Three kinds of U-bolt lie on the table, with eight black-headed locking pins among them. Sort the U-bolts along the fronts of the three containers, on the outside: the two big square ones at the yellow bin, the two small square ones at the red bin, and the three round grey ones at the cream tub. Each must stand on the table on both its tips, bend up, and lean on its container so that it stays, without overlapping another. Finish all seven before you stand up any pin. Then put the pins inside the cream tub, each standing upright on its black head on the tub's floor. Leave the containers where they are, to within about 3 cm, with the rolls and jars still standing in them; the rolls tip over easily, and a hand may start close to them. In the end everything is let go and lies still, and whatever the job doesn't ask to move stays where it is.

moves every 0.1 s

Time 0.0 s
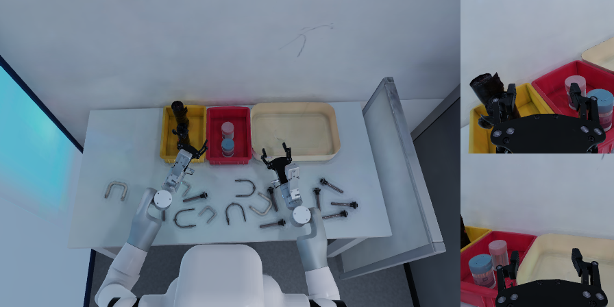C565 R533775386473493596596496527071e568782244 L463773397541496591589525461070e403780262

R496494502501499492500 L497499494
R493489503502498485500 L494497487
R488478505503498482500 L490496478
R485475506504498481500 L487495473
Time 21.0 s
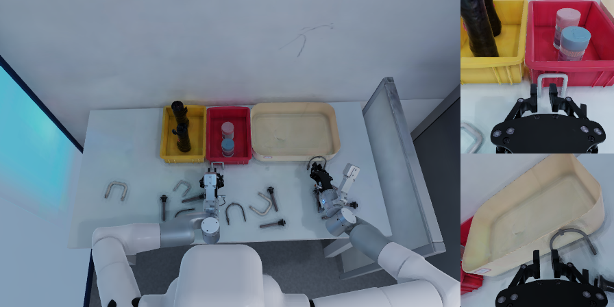C565 R574792376491538592587549489016e616720261 L477800374501529596600500499016e400758297

R484510505499492498500 L503506504497516504509
R477516507498489497500 L499507506497516506506
R474518508498488497500 L500506506497514506500e482489494
R471519507497488496500 L500507504497512507500e486492495
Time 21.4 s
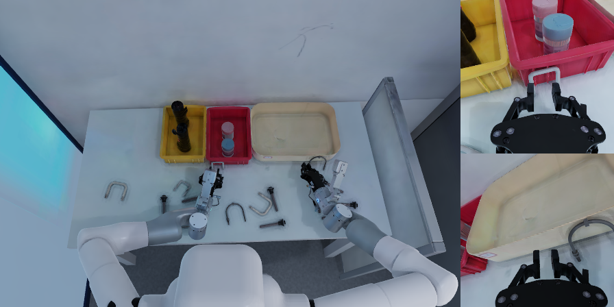C565 R564798378478541589589545501016e615723266 L478804376520535592597508476023e393753295

R470519507496487495500 L499506504497510507500
R478512506497491497500 L500503503498507505500
R479511506496491496500 L498503503498507504500
R472514505495488494500 L498505502497510505500
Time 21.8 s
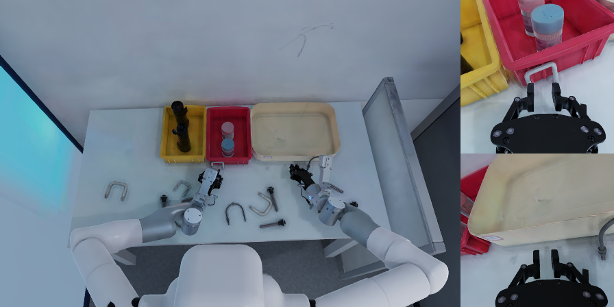C565 R553805380467548581591540513016e612725273 L478806377529540587592513463023e389749295

R475510505497490496500 L496503503497507505500
R475509504496490495500 L494502503497507505500
R471512503494488493500 L495503502496510506500
R475506505496490495500e491507514 L493502503497507505500
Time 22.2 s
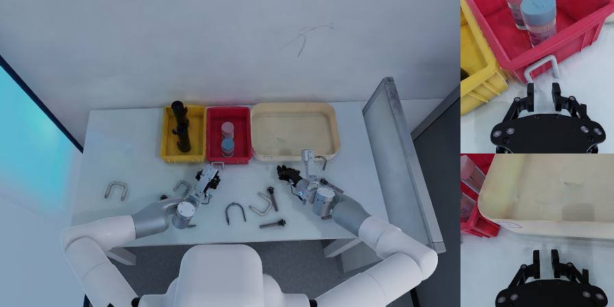C565 R542809381459557572591534525016e608726280 L477808377536547581586518452023e385744295

R476506504496490494500e491507514 L492500503496507504500
R471510501494488492500 L490502501493510505500
R476505501496491495500 L490499504496506504500
R477501502497491494500 L489498505495506504500
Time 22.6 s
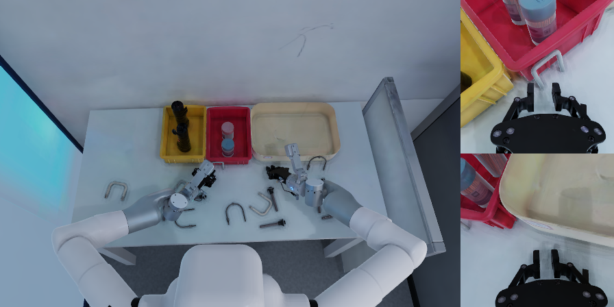C565 R532812380455565561589528535016e604727287 L474809377542555572578518440023e382738294

R473506498494488491500 L488501501491510505500
R464502496493485490500 L480496507491510506500
R468499496494485490500 L480495507490509507500
R471498494494485490500 L480494506489507507500
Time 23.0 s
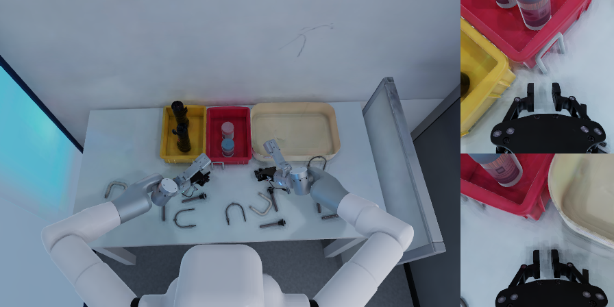C565 R520814377454577544584521551016e597725296 L468809377546569555567514427023e380731295

R473499491494486489500 L480493506489506506500
R475498489494486489500e478495520 L479493505489505506500
R476497487494485489500e477495519 L478494505489504507500
R478494486494486489500 L480493504489502507500
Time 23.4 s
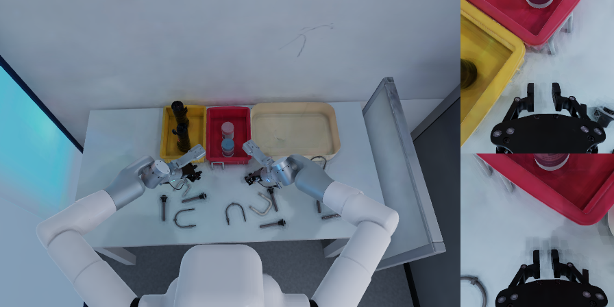C565 R510814371460588526574514566016e588723304 L460807377543582538560506420023e381724297

R479493484494486489500 L479493504489501508500
R483493482495486488500 L480493502490500507500e507491508
R485493481495486488500 L480494502491500508500e507492508
R486491479495486488500 L482495500491499508500
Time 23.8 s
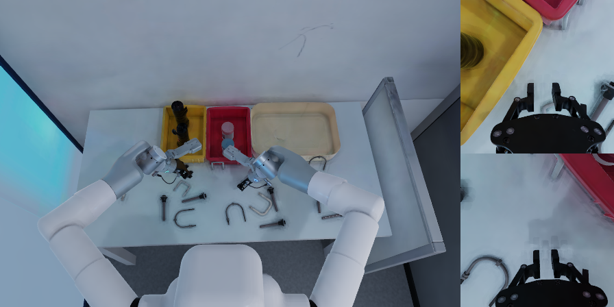C565 R503811362472596510561509578016e578717311 L452806376533591524559500420023e384720301

R488491479495486487500 L483494500491499508500
R491491479495487486500 L483497497491499508500
R492491479495488486500e463472513 L483497496491499509500
R493491480496489485500e460469511 L486499493491501510500
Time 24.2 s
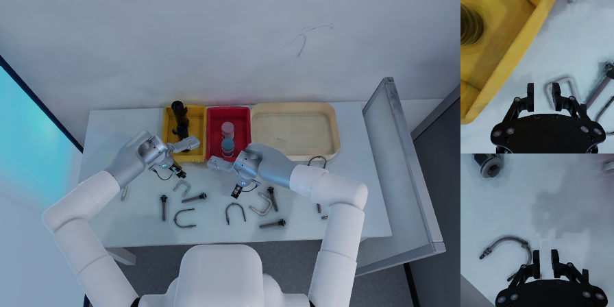C565 R499808352490600498548506588016e566710316 L445805374521597511560496420023e388716305

R497491485498490485500 L489500493493502510500
R498494490498493490500 L492501495495501508500
R499496492498496490500 L494501494495501508500e516482510
R500497493499497488500e463481501 L495501493495502509500e519480511
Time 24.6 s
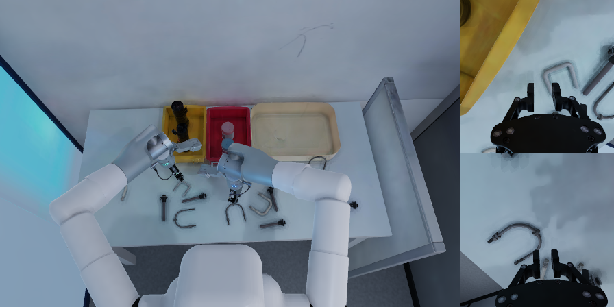C565 R499806347507600494540503591016e554704318 L443806370510599502559496419023e394711309

R497497493499497489500e459476499 L495499494496503509500
R501496499500498492500 L496499496497501506500
R502498503501499496500 L498500496497501506500
R501500502e491490498 L500500495497501508500e521486509
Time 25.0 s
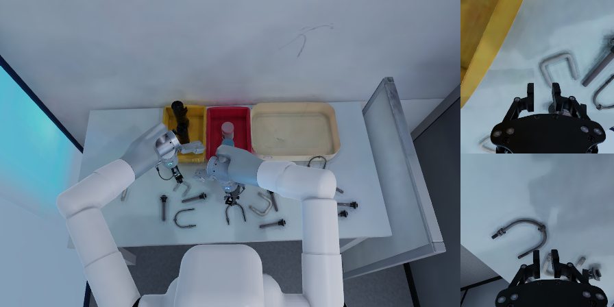C565 R498806345516598493538500592016e544698318 L442806368500600496558497418023e400707312

Re491489497 L502499494497501509500e526484510
R501498503 L499498496497502510500
L498499498498501506500
hold
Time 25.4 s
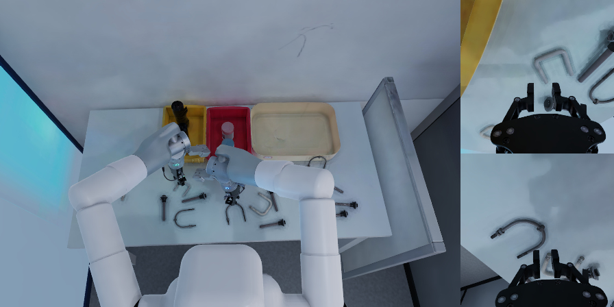C565 R498805346517598494538500592016e542696318 L442806366491599493556499417023e408703314

L498499501
L499499501
hold
hold
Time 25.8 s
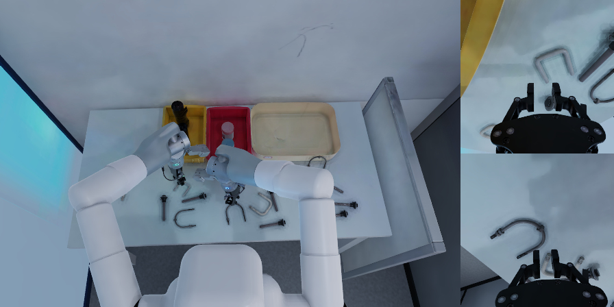C565 R498805346517598494538500592016e542696318 L442806366490599493557500418023e408703314

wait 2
R502513499500501501500 L499513501500501500500
R505526499 L498526501500502500500
R507529496 L498529497
R506524497 L498524496
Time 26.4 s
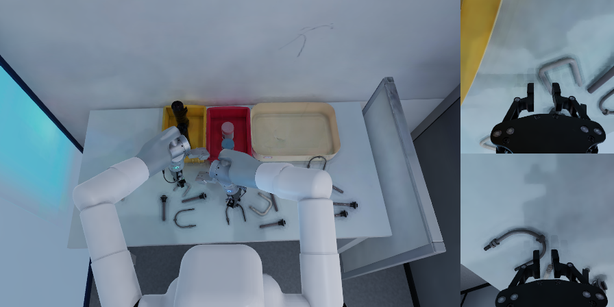C565 R500814345516599494539500592016e542701318 L441814366490599494555500417023e409707315

R503517498 L499517497
R503513498 L500513497
R501508499 L502508498e505501502
R502505500 L502506499e505499502
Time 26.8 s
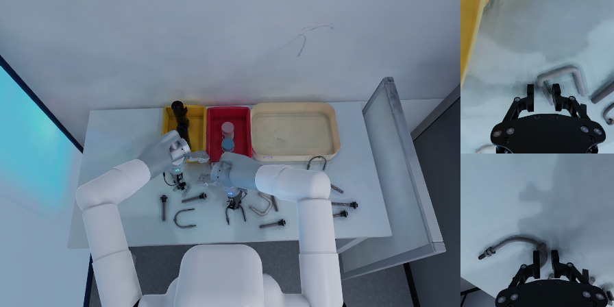C565 R500818345516599493539500592016e542704319 L441818366490599493555500417023e409710316

R501503500e503507501 L499503500500501501494
R501503499e504507501 L499503500500500500494
R500503499 L499504499500500500491
R500503499 L500504498500500500494
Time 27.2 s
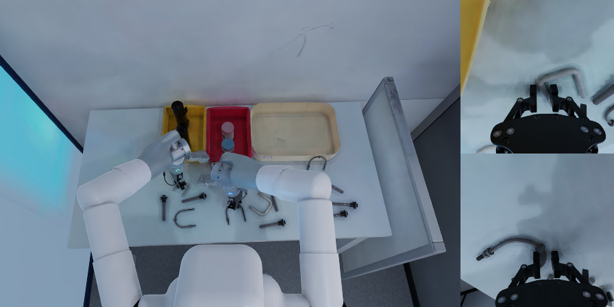C565 R501818345516599494539500592015e543705319 L441818366490599494555500417015e410709316

R500503499500500500494 L500504498500500500493
R500503499500500500494 L500504498499500500495
R500503499500500500487 L500504498499500500487
R501502500500500500490 L500503498500501500490
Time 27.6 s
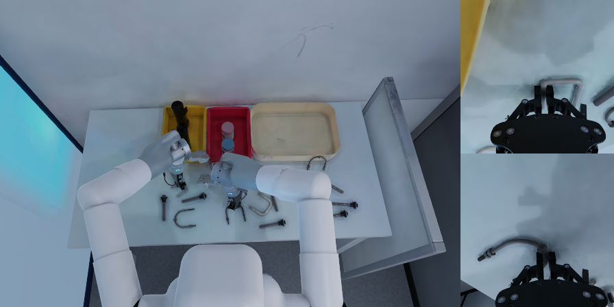C565 R500818345516599493539500592008e543705319 L441819366490599494556500417006e410710316

R501502500500500500493 L500502498500501500494
R501502500500500500493 L500502498499500500494
R501502500500500500493 L500502498499500500494
R501496500 L500496498
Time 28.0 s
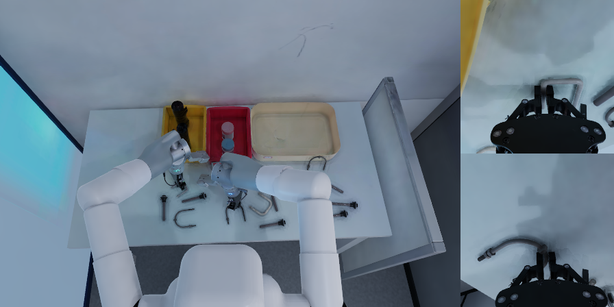C565 R500818345516599493539500592007e543705319 L441819366490599494555500417006e410709316

R501490500 L500490498
R500475500 L500476500
R499465500 L500464503
R499475501 L500474504
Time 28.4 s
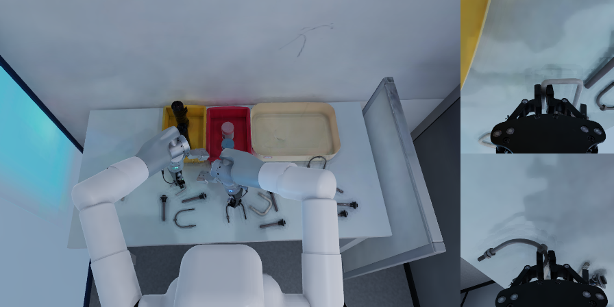C565 R501810345516599493539500592007e545700318 L441810365490599493555500417006e409705315

R499491501 L500490503
hold
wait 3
R503494503503499506493 L508497503506498495494
R506487508506498513493 L515496506512497489494
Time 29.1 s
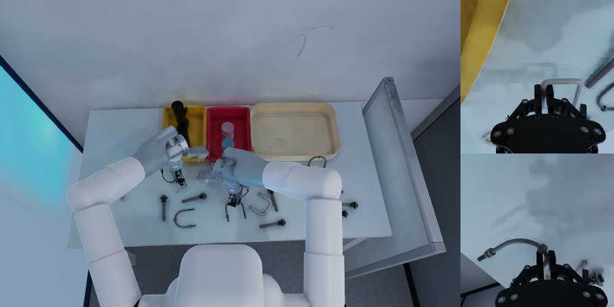C565 R501808346510599496538500592007e549697317 L442809367494600500557503418006e405704313

R513484514509499513493 L524499504514496486494
R515485514509500510493e536482489 L529502504514495486494
R517488513509501508493e531486489 L533503504512495487494e486507492
R521488517510503506493 L532502505511495488494e493503496
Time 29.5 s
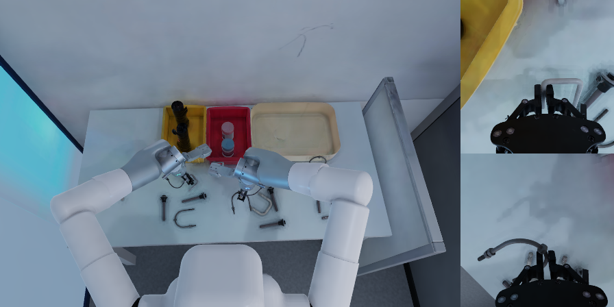C565 R507802352495599510539493592007e565691313 L453809370512597520564508423006e394710309

R522490517509504504493 L528500507510497489494
R522490517510503503493 L529500506509497488494
R524491517511504503493 L529500506509497488494
R525492516511505503493e535508486 L530499504510498488494
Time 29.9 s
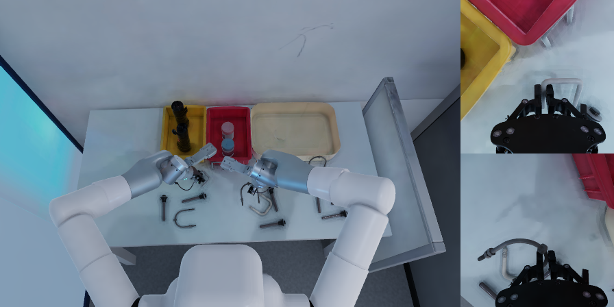C565 R516798359492596525545481587007e576690308 L465809374526590535568508427006e392713307

R526493516511505502493e535513486 L528498504510498488494
R524494514510505503493 L527498503510498488494
R525494513511505502493 L525498504511497489494
R527494513512506501493 L525499502511496489494e496523495
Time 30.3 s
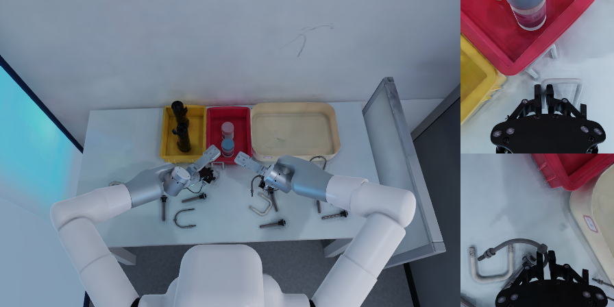C565 R526796366492591541552468580007e588694303 L475807377538577550573508432006e390719306

R527494512513506501493e527515483 L524499501511495489494e498525496
R527494512513506501493e527518482 L523499500511494489494
R526497509513506501493 L522499499511492490494
R526496508513506500493 L522499499510491491494
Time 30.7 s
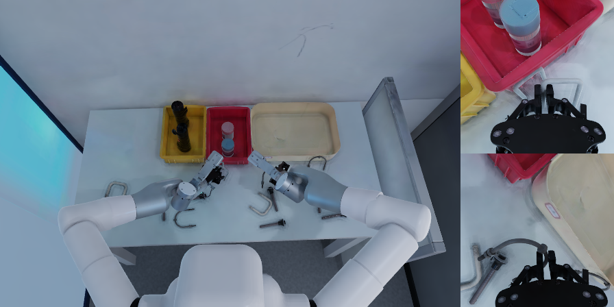C565 R537793371496580559558453567007e597699296 L483806378542561567581508442006e391729305

R527497506513506499493 L521499498509490491494
R527497506514507499493e517519484 L519497499510489491494
R526499504514507499493e516523485 L518497497510488492494
R524501503514507499493 L517498496509486492494
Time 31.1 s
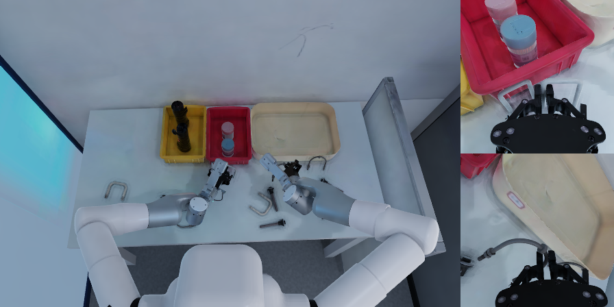C565 R549790375505566575562439549007e603705290 L490804379535545582591506459006e397739306

R523502502515506498493 L515498496508485493494
R523503501515505497493 L514498496507485493494
R523507500514504496493 L512498496506484494494e531532498
R522508500515503496493e505525493 L510500497506482495494e534534496
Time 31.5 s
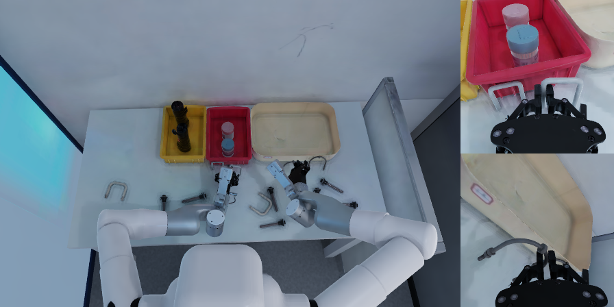C565 R556790377512548587562428532007e605711288 L493802378520534592598503478006e407748307

R520512502515501495493e503529494 L508504498504481497494
R518516502514500495493 L507506499503481499494
R510520508508500497493 L505511507502489499494
R504524513 L498526510497495498494
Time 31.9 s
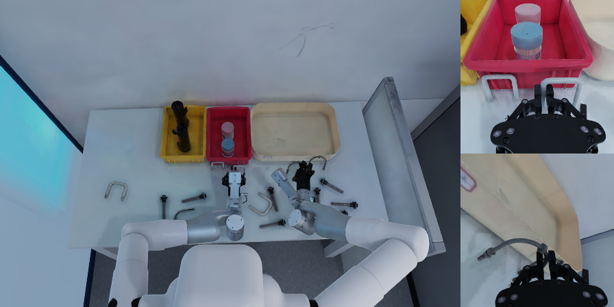C565 R562796380514530594557420517007e604721289 L496806379499529596600500501006e421764301

R501517515e493516505 L496518516
R501512513e496514502 L499511514e506511491
R502509510 L500508511e504512490
R501506509 L498508508
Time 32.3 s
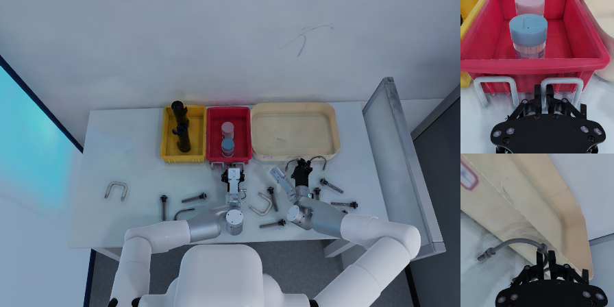C565 R563800384515530594557420517007e602725291 L496810384499529596600501501006e423767299

R500503505 L499504505
R500502502 L500503502
R500501500500500500514 L501502500500500499514
R501501500500500500510 L501501499500500500510e500505494
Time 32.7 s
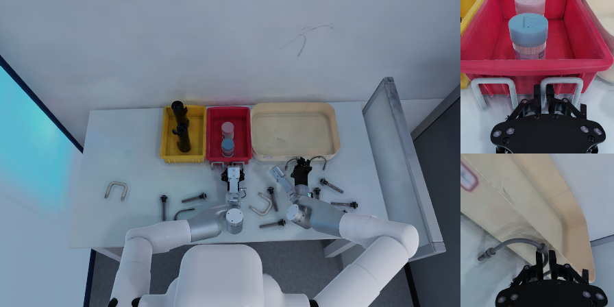C565 R562801385514530594557420517012e601725291 L496811385499529596600500501011e424767298

R501500500500500500508 L500501499500500500507e500505495
hold
hold
hold
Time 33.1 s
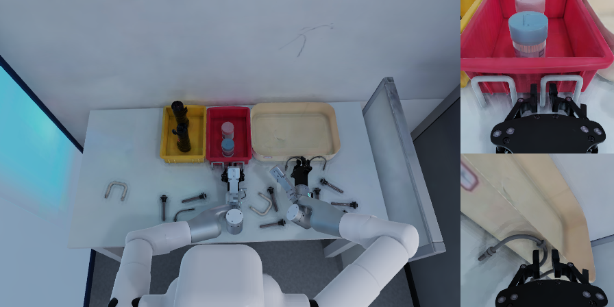C565 R563801385514530594557420517016e601725291 L496811385499529596600500501015e424768297

R500498495 L500498496
R499497490 L500497490
R497492485e509501488 L500492484
R496487482e511500485 L501489481e492511486
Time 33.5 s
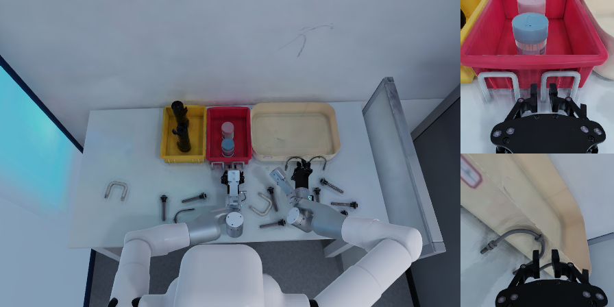C565 R562799382515530594557419517016e603725289 L495809381498529596600500502015e423768297

R497477481 L502477481e491512484
R496468481 L499471480
R497475491 L500479489
R498490498 L501492497e499503496
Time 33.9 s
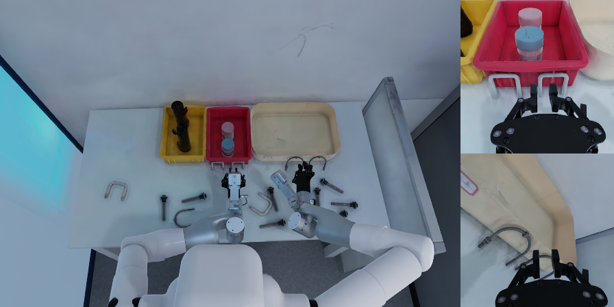C565 R561790375514530594557420517016e607722283 L496800375499529596600500501015e420771293

hold
hold
hold
hold
R498499502500494499500 L502503502499507501500
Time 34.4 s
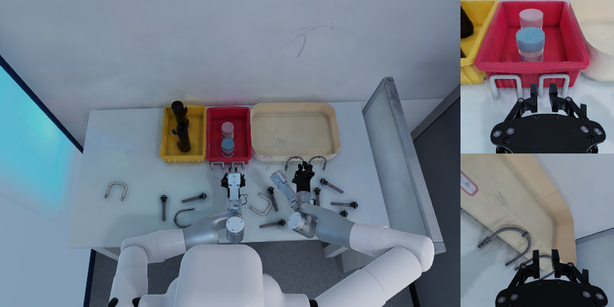C565 R561790376513530595557420518016e608721282 L496800375501529596600500499015e419771292

R496499503501487499500 L503506504499515502500
R499498504502484498500 L500507505498515505500
R500499505501484497500 L501506505498512506500e482496496
R499498506501484496500 L504505504498511506500e489498497
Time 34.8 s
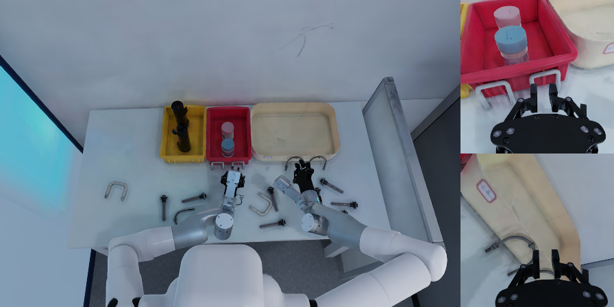C565 R558790377490529595549418530016e611718277 L498803376518532593597506479015e411768292

R498496506502483495500 L501508502497509507500
R498495506501483494500e507498484 L501507502497509508500
R498495505501483494500e506499485 L503505502498509508500
R497494504501484494500 L502506501498508508500
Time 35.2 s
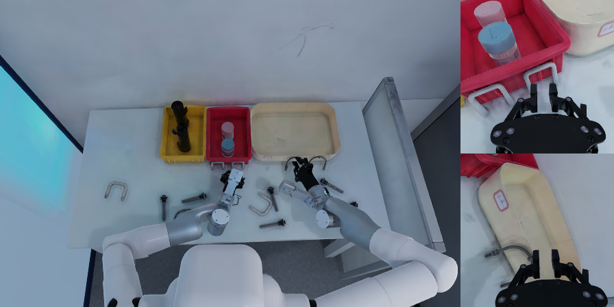C565 R554788378468529590533414540016e613716272 L499806377526539588593516466015e407766294

R496496503501483492500 L502507500497508508500
R494493503502483492500 L501506499497508508500
R495493502501484492500 L500504499497508508500
R494493500501484491500 L499505497497509508500
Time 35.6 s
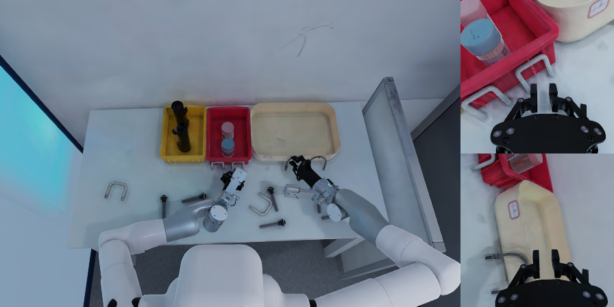C565 R550786378449533580512411545016e614713271 L500809376532546583585524454015e405762296

R494492500502483490500e501499497 L498504497497509508500
R494494498502483490500e501500498 L496504496497508508500
R494494497502485491500 L496503496497508507500
R492496494502485490500 L495503494496508507500
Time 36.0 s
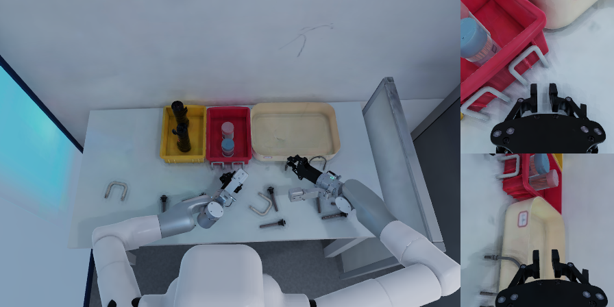C565 R547784376437540566489411543016e614713270 L499812373536554576576530442015e402757298

R491494494503484489500 L494502494496508508500
R491496493503484489500 L493501493496508508500
R491497493503484489500 L492501492496508507500
R491498491503484489500 L490501491495508507500
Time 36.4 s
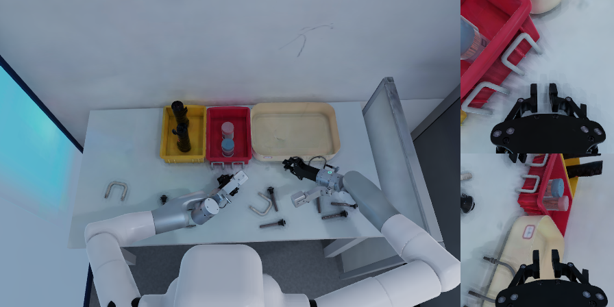C565 R543783372429548552465413534016e613710272 L496813370539563567565533432015e398751300

R491499490503484489500 L489500490495508507500
R491500489504485489500 L488499490495508507500
R490501488504485489500 L487500489495507507500
R490502486503484489500 L486499488495507507500e490488499
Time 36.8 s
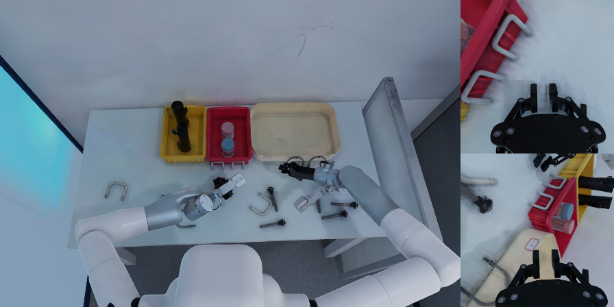C565 R539784367428558538445419520016e612708275 L492814365539572557553534422015e394745301

R489503485503484489500 L486499486494507507500
R489504486504485489500 L485498487495506507500
R489505484504484489500 L484497487495506507500
R489506483504484488500e497501505 L483499484494506507500
